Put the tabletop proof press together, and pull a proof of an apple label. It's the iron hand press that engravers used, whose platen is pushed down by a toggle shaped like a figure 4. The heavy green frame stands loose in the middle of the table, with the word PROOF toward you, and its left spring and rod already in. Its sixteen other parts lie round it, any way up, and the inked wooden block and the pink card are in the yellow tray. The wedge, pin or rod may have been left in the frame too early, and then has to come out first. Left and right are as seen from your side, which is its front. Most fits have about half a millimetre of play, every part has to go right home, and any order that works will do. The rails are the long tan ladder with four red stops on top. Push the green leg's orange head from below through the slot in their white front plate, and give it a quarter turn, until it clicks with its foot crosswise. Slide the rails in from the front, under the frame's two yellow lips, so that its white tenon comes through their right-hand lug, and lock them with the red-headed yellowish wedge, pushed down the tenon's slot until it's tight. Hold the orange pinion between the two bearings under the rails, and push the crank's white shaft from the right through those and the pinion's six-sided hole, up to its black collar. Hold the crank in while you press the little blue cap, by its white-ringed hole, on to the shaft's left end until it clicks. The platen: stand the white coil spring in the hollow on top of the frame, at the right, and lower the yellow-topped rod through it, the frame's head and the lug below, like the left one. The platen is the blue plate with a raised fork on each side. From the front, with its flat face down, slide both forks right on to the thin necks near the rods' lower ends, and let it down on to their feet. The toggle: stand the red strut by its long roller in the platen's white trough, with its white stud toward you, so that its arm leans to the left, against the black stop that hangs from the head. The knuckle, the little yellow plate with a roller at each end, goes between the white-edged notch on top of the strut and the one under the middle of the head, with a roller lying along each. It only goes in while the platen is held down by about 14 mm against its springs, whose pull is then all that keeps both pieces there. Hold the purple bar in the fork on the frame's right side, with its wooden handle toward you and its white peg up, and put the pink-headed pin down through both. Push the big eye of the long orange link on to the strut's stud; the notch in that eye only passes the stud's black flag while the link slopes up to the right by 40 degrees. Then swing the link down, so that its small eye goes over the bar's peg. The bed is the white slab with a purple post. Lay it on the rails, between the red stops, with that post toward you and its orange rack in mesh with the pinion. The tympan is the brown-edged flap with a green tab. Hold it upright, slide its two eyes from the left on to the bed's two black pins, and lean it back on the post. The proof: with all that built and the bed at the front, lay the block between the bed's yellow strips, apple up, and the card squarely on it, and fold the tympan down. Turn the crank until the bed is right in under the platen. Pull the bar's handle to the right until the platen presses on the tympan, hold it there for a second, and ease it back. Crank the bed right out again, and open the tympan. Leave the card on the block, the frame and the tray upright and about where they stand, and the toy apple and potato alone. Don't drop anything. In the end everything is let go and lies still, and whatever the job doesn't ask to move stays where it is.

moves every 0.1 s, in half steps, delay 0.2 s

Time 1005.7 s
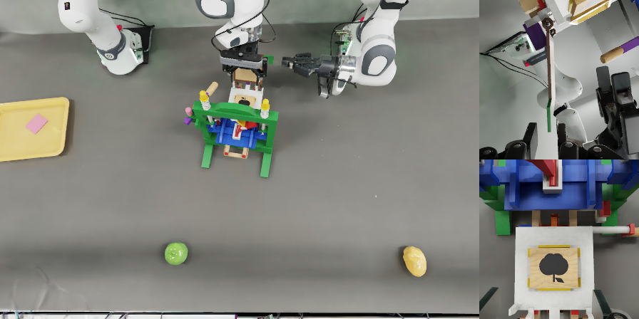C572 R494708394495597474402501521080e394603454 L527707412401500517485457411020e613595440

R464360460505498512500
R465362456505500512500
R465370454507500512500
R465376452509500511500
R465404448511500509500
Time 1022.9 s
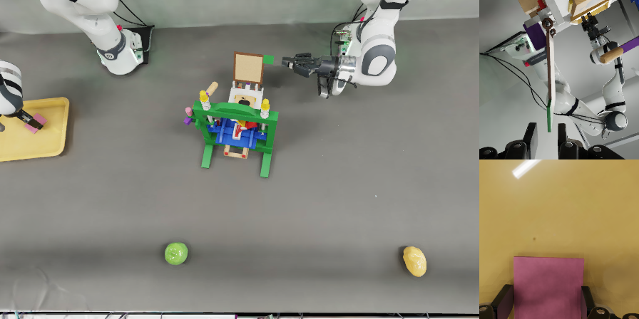C572 R275762385499600499417500556061e342607418 L527707412401500517485457411020e613595440

R510498503
R510498503
R510498503
R510498503
R508498503
R506498502
R504498502
R504498502
R502498502
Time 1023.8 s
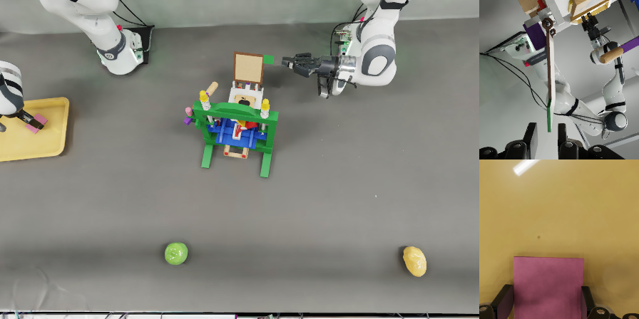C572 R276762385500600500416500555061e342607418 L527707412401500517485457411020e613595440

hold
hold
hold
hold
hold
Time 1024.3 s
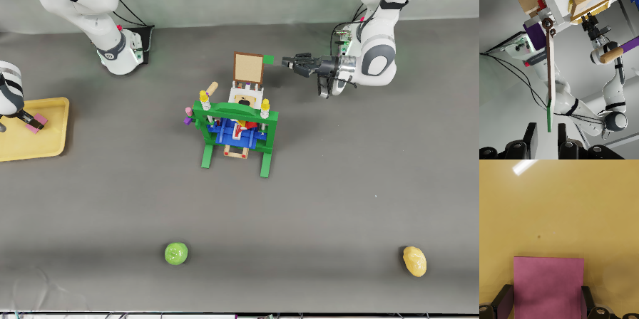C572 R276762385500600500417500555061e342607418 L527707412401500517485457411020e613595440

hold
hold
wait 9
R498500498500500500514
R498500498500500500505
R498500498500500500505
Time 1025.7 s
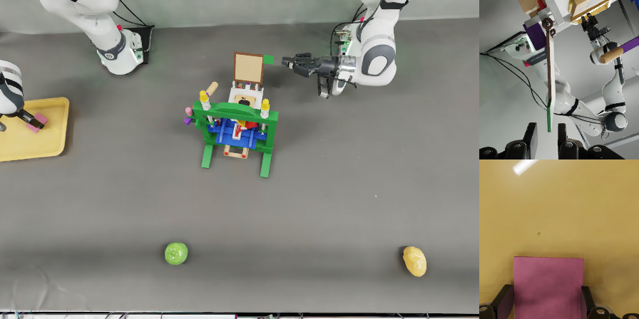C572 R276761386500600500417500556061e342607419 L527707412401500517485457411020e613595440

hold
hold
hold
hold
hold
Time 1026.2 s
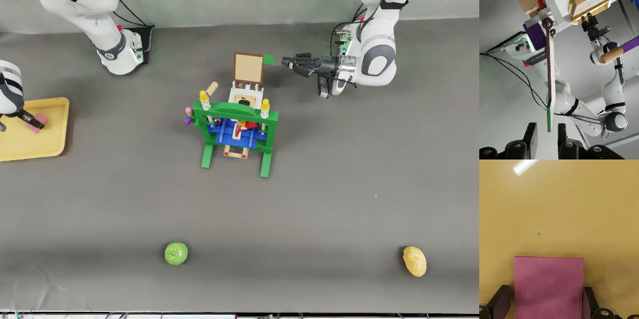C572 R276761386500600500417500556066e342607419 L527707412401500517485457411020e613595440

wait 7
R500502500
hold
R500504500
R500504500
R500504500
R500504502
R498504502
R498504502
R498504502
hold
R498502500500500502460
R498502500500500502460
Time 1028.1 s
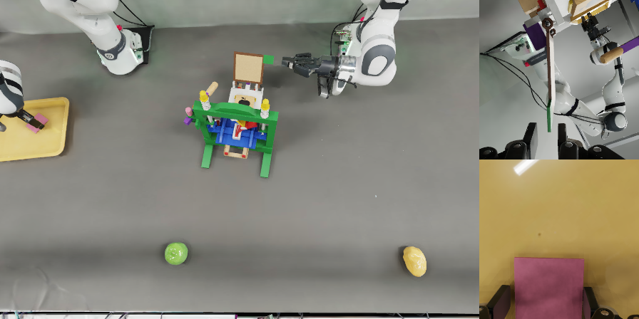C572 R276762386500600500417500556066e342607419 L527707412401500517485457411020e613595440

R498502500500500502460
R498502500500500502460
R498502500500500502460
R498502500500500502460
hold
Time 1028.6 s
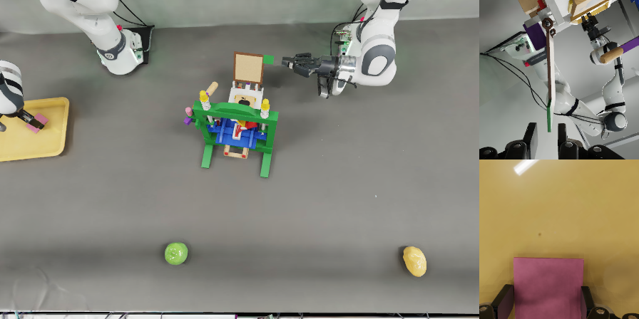C572 R276762386500600500417500556061e342607419 L527707412401500517485457411020e613595440

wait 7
R500500502
R500498502
R500494502
R502490502
R502486502
R504482502
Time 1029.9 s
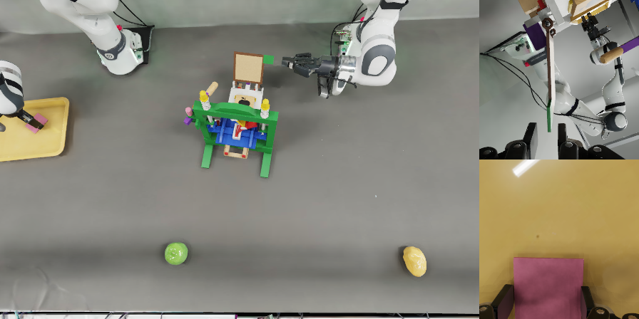C572 R276762385499600500417500556061e342607419 L527707412401500517485457411020e613595440

R506482502
R508482503
R510484503
R510484503
R510486503
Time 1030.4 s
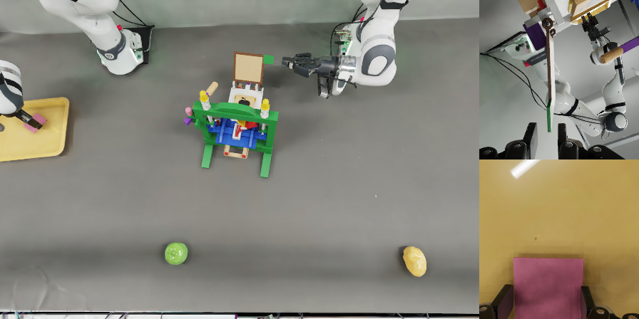C572 R275761385498600500417499556061e343607419 L527707412401500517485457411020e613595440

R510486503
R510486503
R510486503
R512488503
R514488501
R512490501
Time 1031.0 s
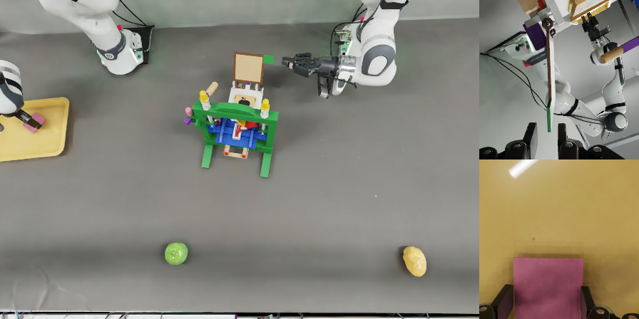C572 R274760385498600501417498556061e343606419 L527707412401500517485457411020e613595440

R510492501
R506496502
R504500502
hold
hold
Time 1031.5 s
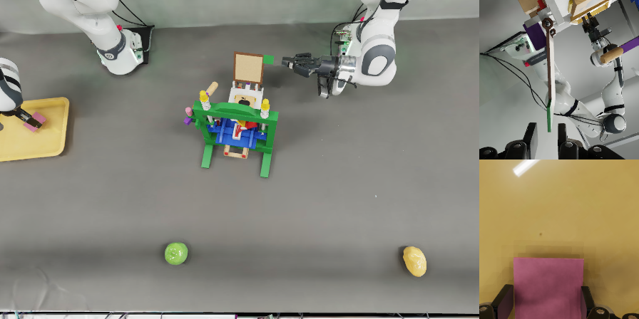C572 R276759385500600500417500556061e343605421 L527707412401500517485457411020e613595440

R496502500
R496502500
R496502500
R496502500
R496502500
R496502500
R496502500
R496502500
R496502500
R496502500
R496502500
R496494500
R496488500
R498466496
R503446490
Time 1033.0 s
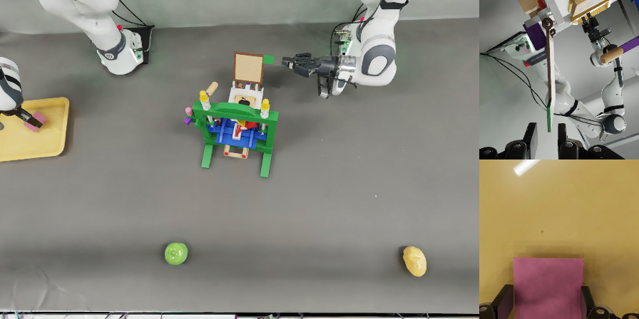C572 R276758386500600500417500555061e343605422 L527707412401500517485457411020e613595440

R522420469496498498490
R545404453494494494490
R571394428493488492490
R588392413491486489490
R596392402491484487490
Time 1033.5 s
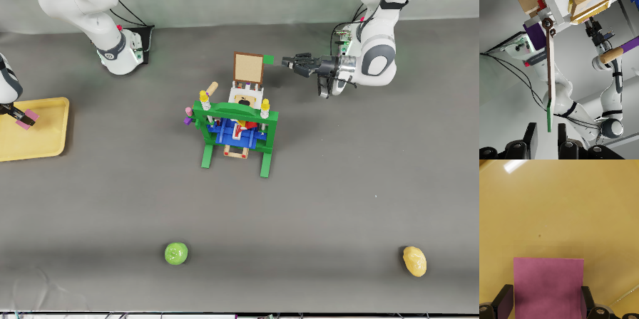C572 R275749383495600504415493552061e345601429 L527707412401500517485457411020e613595440

R597392400491482487490
R594396404493480490490
R596400410496478494490
R595418426498478496490
R594432440500478496490
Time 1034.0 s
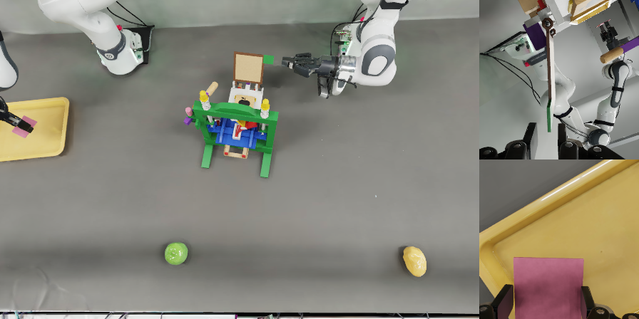C572 R291731366498600500409498541061e342597448 L527707412401500517485457411020e613595440

R589444452500480496490
R562460470500486496490
R564460474500486498490
R570458474500484498490
R584454469500482496490
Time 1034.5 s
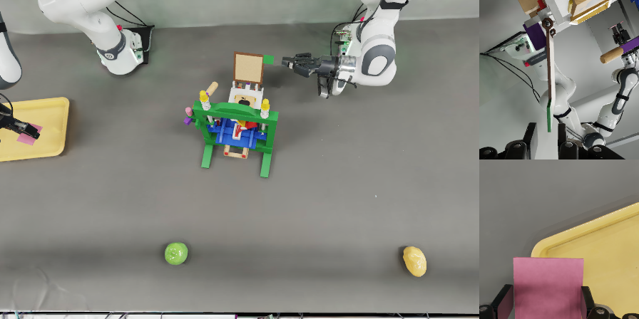C572 R306722355499600500404499529061e342596453 L527707412401500517485457411020e613595440

R572458474500486496490
R572458474502486496490
R574456475502484496490
R584454469502482496490
R572460474500486496490
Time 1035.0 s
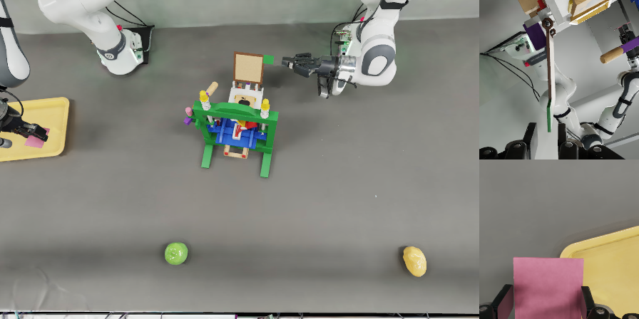C572 R318717350498600499402498519061e342596454 L527707412401500517485457411020e613595440

R576460475500486496490
R582458475502486494490
R592454472502482494490
R578460477502486494490
R582460473503486492490
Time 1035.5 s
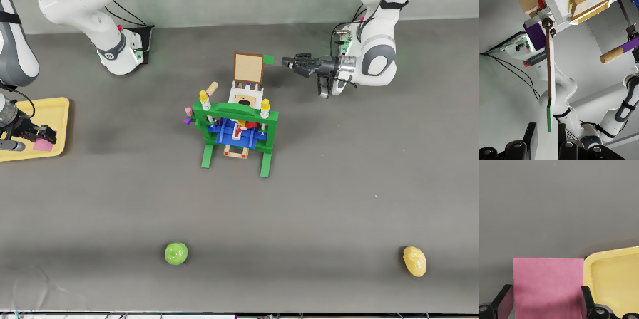C572 R329712344497600499400497508061e344596453 L527707412401500517485457411020e613595440

R586460473503486492490
R596458468503484492490
R582466475503486492490
R584468473504484492490
R586468471504482492490
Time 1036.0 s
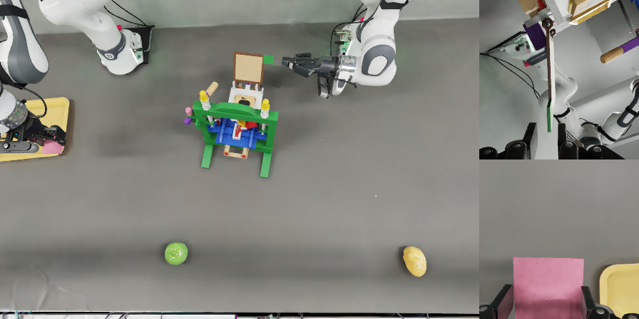C572 R342706339496600498400496497061e345595452 L527707412401500517485457411020e613595440

R594466466506480492490
R578474471506482494490
R581476479506480494490
R589476490506476494490
R594474496506474494490
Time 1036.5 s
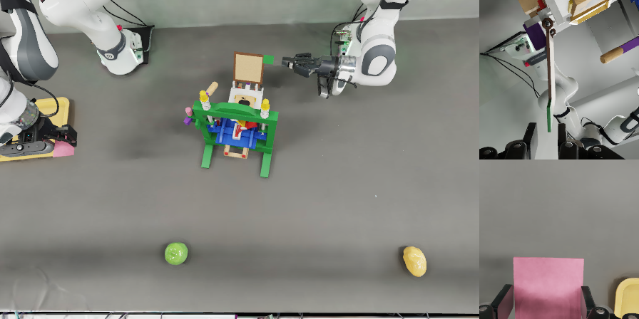C572 R355700335497600497401497488061e348595450 L527707412401500517485457411020e613595440

R599474514506472494490
R602474529506470492490
R602476542506470492490
R599472556506468492490
R596470566505468490490
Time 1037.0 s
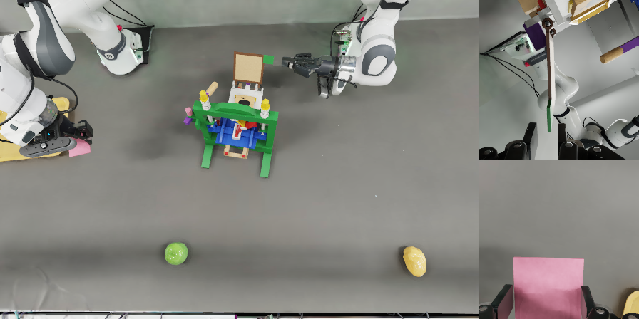C572 R369697335496600498404495473061e350595450 L527707412401500517485457411020e613595440

R593472576505468490490
R570478567505474490490
R566480570504474492490
R568482570504472494490
R577480577504468494490
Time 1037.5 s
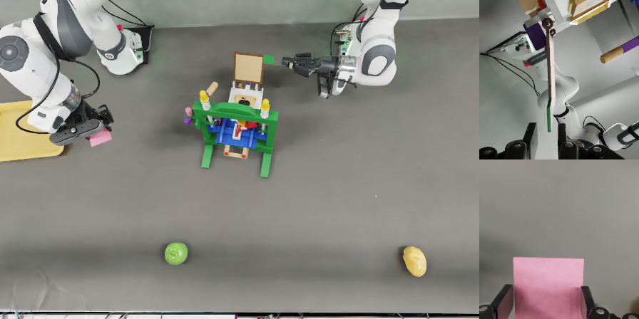C572 R384693342497600499409497459061e349595453 L527707412401500517485457411020e613595440

R564484564502474496490
R566484566502472496490
R566482568502472496490
R571482575504468496490
R558484564504474496490
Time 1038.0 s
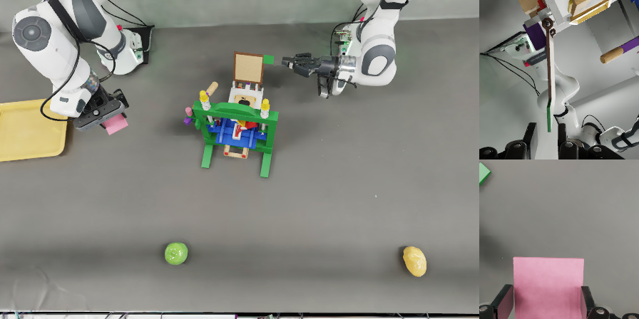C572 R396691351498600498415497447061e347595457 L527707412401500517485457411020e613595440

R560482566504472496490
R564482570504470496490
R573480577504468496490e492502526
R560484568504474494490e492502524
R564484570506474494490
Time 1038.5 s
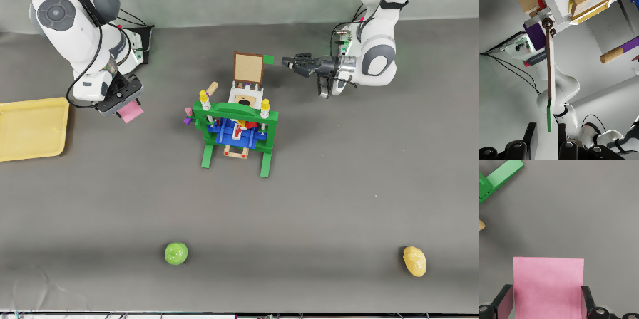C572 R407688359497600498424496435061e346595460 L527707412401500517485457411020e613595440

R568484572508472493490
R575482579508470493490
R564484570508476493490
R570482573510474493490
R573482575510474493490
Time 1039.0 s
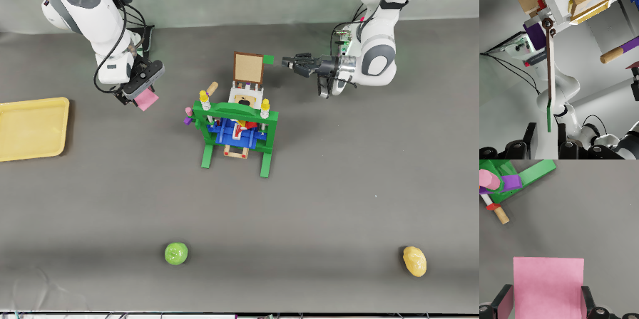C572 R419686368496600496435495424061e346595462 L527707412401500517485457411020e613595440

R581480579510470493490
R568480566510476495490
R572480563510476495490
R581480557510474495490
R593482558510472495490
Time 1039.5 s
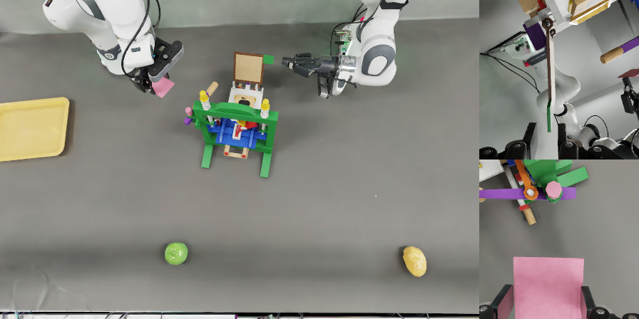C572 R430685377497600495446495416061e347595462 L527707412401500517485457411020e613595440

R577486547510478497490
R586494541512478499490
R594498538512478499490
R606500537512474499490
R590500532512480499490
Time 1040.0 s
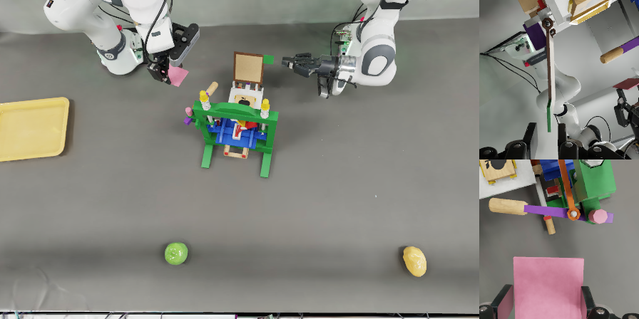C572 R442682384499600494457495410061e349595461 L527707412401500517485457411020e613595440

R596502530512480499490
R600502530512478499490
R610502533512476499490
R594500530512480499490
R596508528512480499490
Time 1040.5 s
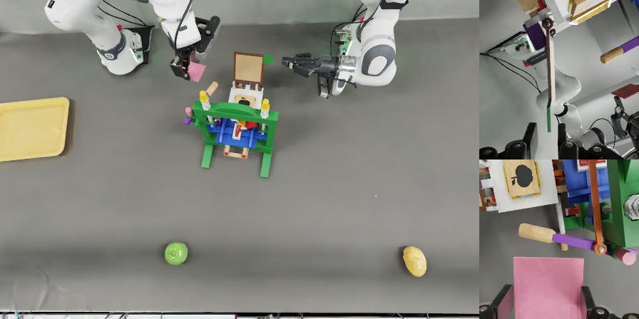C572 R456683387499600495467494406061e358594457 L527707412401500517485457411020e613595440

R600514528512480499490
R604518529512480499490
R609534525512482499490
R609548519512484499490
R605556513512488497490
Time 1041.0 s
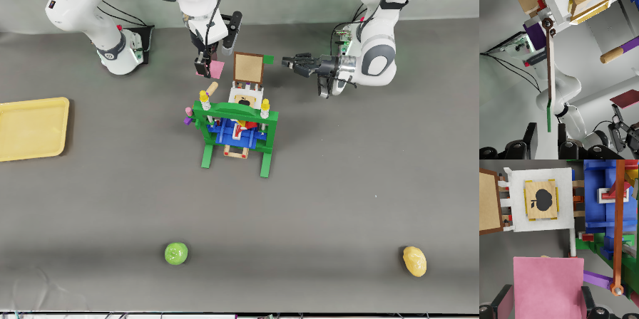C572 R470684390498600495476494403061e368595452 L527707412401500517485457411020e613595440

R598568506512490497490
R592574504512492497490
R584574503510494497490
R576580505510496497490
R568584508510496497490
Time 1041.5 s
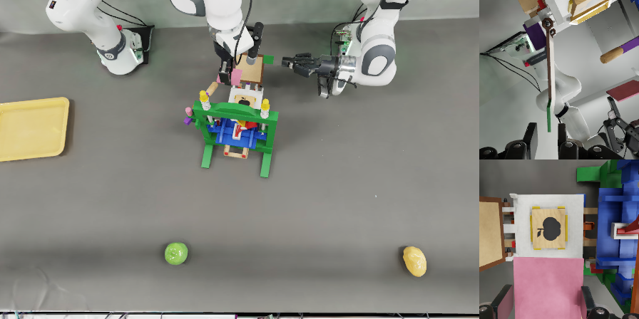C572 R484696389498600495481495402061e382599447 L527707412401500517485457411020e613595440

R553568511510496497490
R541572513510498497490
R533574514510498495490
R527556516510498495490
R521558517510498495490
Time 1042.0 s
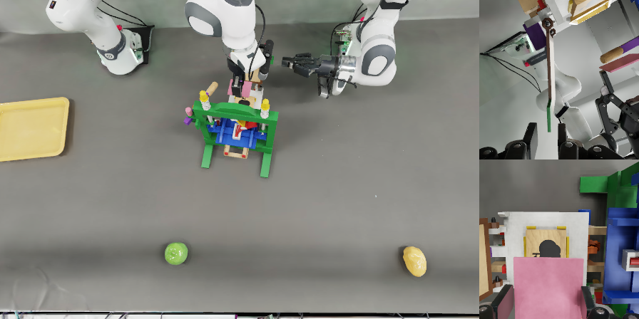C572 R491710387498600495482495402061e391604443 L527707412401500517485457411020e613595440

R515558517510498497490
R511552519510498497490e515512481
R509550519510498497490e513512481
R509544517510498497490
R505538512508500497490
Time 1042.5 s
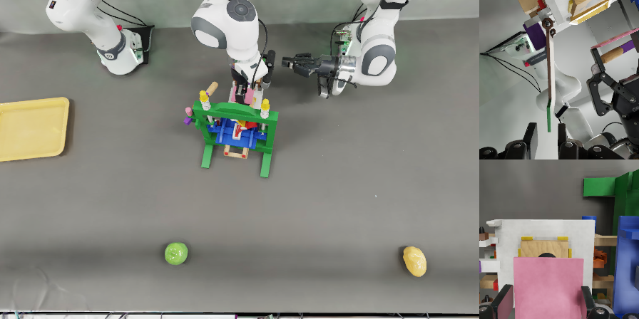C572 R493720387498600496482496402061e396606440 L527707412401500517485457411020e613595440

R505530510506500496490
R505528512506498496490
R505526514506498496490
R503526514506498496490
R503524512506498496490
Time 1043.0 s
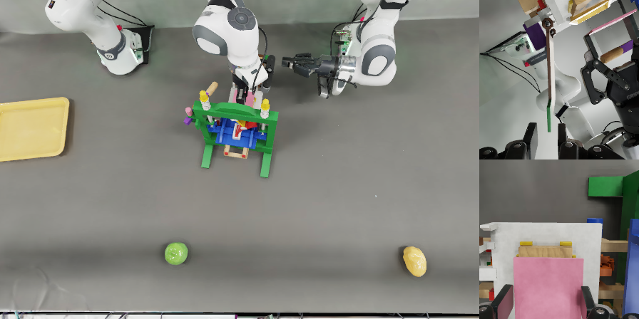C572 R493725387498600497482497402061e398608439 L527707412401500517485457411020e613595440

R503522512506500498490
R503520512506500498490
R503516512506500498490
R505512510506500496490
R505510510506500496490
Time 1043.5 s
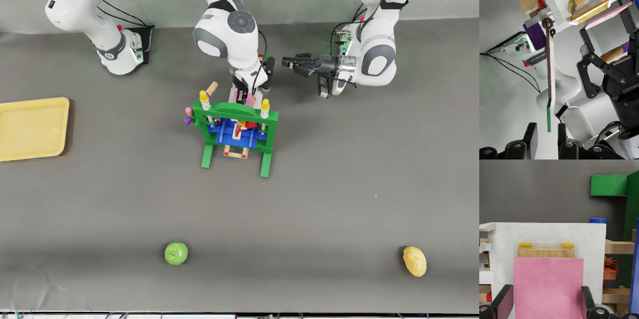C572 R493728387498600497482497402061e398609438 L527707412401500517485457411020e613595440

R505510510506500496490
R503508512506500498490
R503506510506500498490
R503504508
R502500504
